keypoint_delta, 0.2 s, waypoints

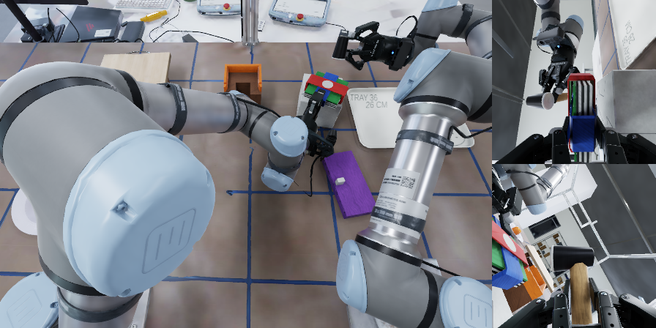R 280 486 680, -96 -24 -12, 16 -88 44, 25. L 210 563 540, 47 0 88, -1 100 0, 30. Camera 725, -1 87 49, 100 1 0

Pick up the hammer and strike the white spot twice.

R500500500504478511496522489 L501503501499468500499529500
